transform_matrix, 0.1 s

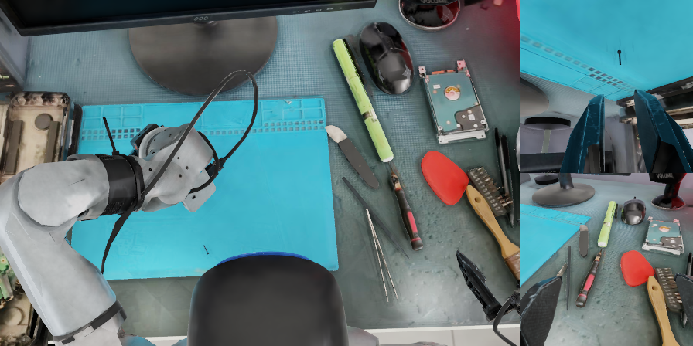R 162 -274 110, 88 40 -27, 40 -91 -3, 82. L 323 166 52, 38 42 -83, -72 70 3, 18. Camera -2 15 851, 33 -1 -94, -3 -100 0
right matrix: 0.258 0.404 0.878 0.162 0.083 -0.914 0.397 -0.274 0.963 -0.030 -0.269 0.110; gripper: 0.082
left matrix: -0.588 -0.715 0.378 0.323 -0.581 0.698 0.418 0.166 -0.563 0.026 -0.826 0.052; gripper: 0.018

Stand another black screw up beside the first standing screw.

right matrix: 0.257 0.404 0.878 0.162 0.083 -0.914 0.397 -0.274 0.963 -0.029 -0.269 0.110
left matrix: -0.605 -0.758 0.243 0.307 -0.690 0.652 0.314 0.131 -0.396 0.022 -0.918 0.088; gripper: 0.022
